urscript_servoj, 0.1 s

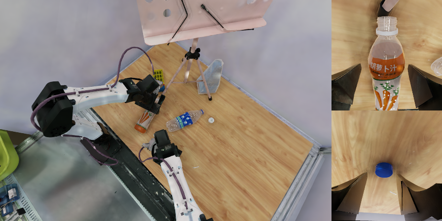R joints 62 112 75 -54 0 -41, 173 -36 18, 0 -3 -100, 97 23 -1, 52. L joints -10 87 51 -33 0 -25, 289 238 45, 33 -7 -94, 24 -96 16, 86. Camera 151 -2 750, 24 23 -94, 69 -73 0
servoj([1.0849, 1.9588, 1.3024, -0.9387, -0.0032, -0.7179]) # right
rq_move(102) # right
servoj([-0.1801, 1.5199, 0.8859, -0.5832, 0.0080, -0.4375]) # left
rq_move(0) # left

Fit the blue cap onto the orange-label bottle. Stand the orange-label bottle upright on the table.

servoj([1.0889, 1.9658, 1.2889, -0.9011, -0.0043, -0.7046]) # right
servoj([-0.1981, 1.5395, 0.8270, -0.5233, 0.0044, -0.4506]) # left
